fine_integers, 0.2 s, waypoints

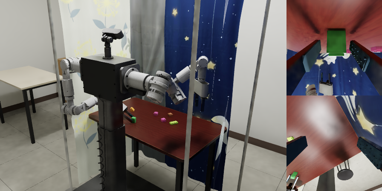R 419 -425 238, -4 -2 -100, -64 -77 5, 94. L 308 96 29, 32 -76 -56, 92 39 1, 54. Camera -1032 -1150 895, 72 61 -34, 64 -76 0
41858,-42471,23770,29195,-10552,-492,9400,30759,9635,2911,12476,18642,-6497,5371

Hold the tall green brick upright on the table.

41959,-42678,23681,29196,-10552,-500,9400,30785,9682,2267,12486,18612,-6479,5292
